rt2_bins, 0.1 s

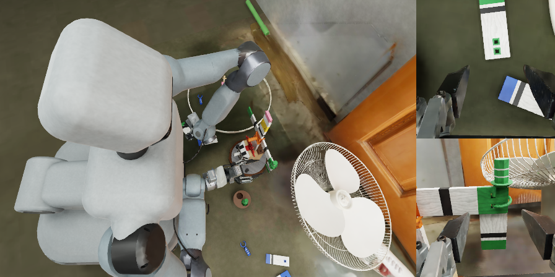R 386 73 311, 96 25 -7, 25 -97 0, 57. L 88 329 95, -23 34 -91, 84 54 -1, 57. Camera 159 -190 1290, 1 38 -93, 100 -3 0

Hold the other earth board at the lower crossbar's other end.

0 128 128 128 128 128 128 108 127 130 125 128 128 130 110
